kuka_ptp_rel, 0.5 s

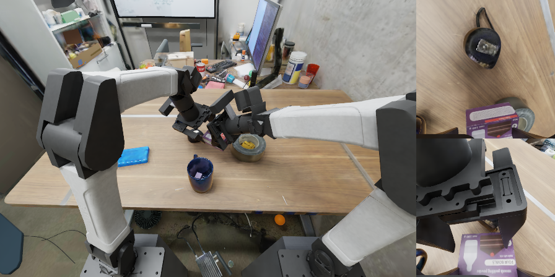R joints 29 96 59 -2 -18 -19, 363 -3 96, 49 63 -60, 82 -58 6, 67. L joints -21 109 90 -52 8 -77, 372 36 115, 24 -25 -94, 78 -53 34, 74. Camera -61 26 545, 69 2 -73, 2 -100 -1

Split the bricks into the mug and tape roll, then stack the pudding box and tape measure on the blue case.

R: GRIP(26.0)
L: PTP_REL {A1 0.04, A2 0.04, A3 0.06, A4 -0.01, A5 0.02, A6 0.04}
